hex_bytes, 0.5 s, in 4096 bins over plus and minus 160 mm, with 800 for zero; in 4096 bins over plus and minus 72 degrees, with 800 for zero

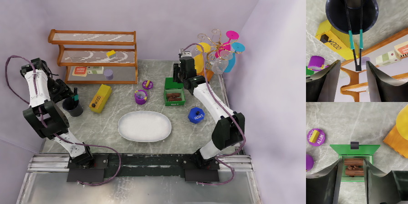R 182 755 593, -7 57 82, 100 -1 9, 33. L -416 794 485, 7 99 9, -71 -1 70, 44. Camera 976, 4 87 48, 100 -5 0

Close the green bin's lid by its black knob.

73E83CA4B7F58037FF9EB800800800800800800817
